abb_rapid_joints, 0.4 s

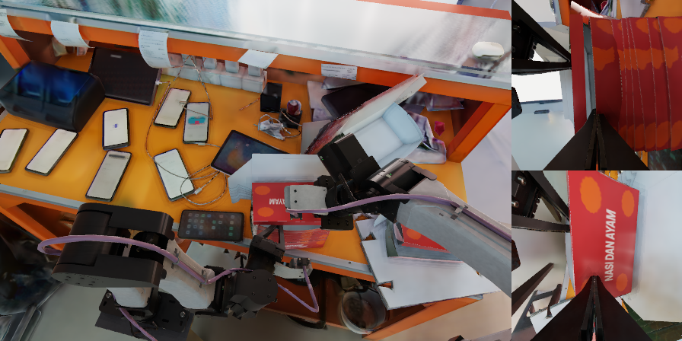R joints 49 92 78 -51 -4 -56, 242 -16 190, 22 36 -91, 93 21 31, 0. L joints -81 93 19 59 -70 78, 202 56 156, 98 -17 -9, -8 6 -99, 0. Camera -97 37 812, 54 12 -83, 22 -97 0
T_ROB_R: MoveAbsJ [48.9,91.8,77.6,-50.9,-4.3,-55.9], vmax, fine, tool0;
T_ROB_R: g_MoveTo 0.0;
T_ROB_L: MoveAbsJ [-80.6,93.4,18.6,59.0,-70.0,77.7], vmax, fine, tool0;
T_ROB_L: g_MoveTo 0.0;

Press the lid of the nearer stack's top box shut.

T_ROB_R: MoveAbsJ [48.8,91.4,78.5,-48.7,-4.9,-55.7], vmax, fine, tool0;
T_ROB_L: MoveAbsJ [-80.7,90.5,19.8,56.3,-70.9,76.8], vmax, fine, tool0;
